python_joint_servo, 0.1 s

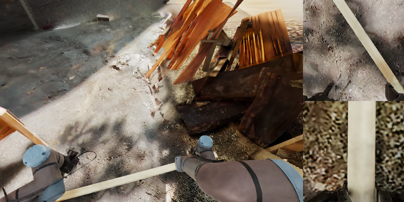R joints -93 -107 -137 -27 89 -101, 385 -439 60, -1 0 -100, -99 -14 1, 43. L joints -61 -60 -131 -69 88 -34, 345 305 322, 17 6 -98, -88 46 -13, 87. Camera 53 -91 1130, 66 -7 -75, -11 -99 0
right.servo_j([-1.630, -1.866, -2.386, -0.469, 1.559, -1.757])
right.gripper.move(0.043)
left.servo_j([-1.071, -1.044, -2.288, -1.209, 1.538, -0.591])
left.gripper.move(0.087)

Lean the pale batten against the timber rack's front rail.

right.servo_j([-1.631, -1.763, -2.320, -0.626, 1.534, -1.769])
right.gripper.move(0.003)
left.servo_j([-1.082, -1.122, -2.362, -1.154, 1.532, -0.893])
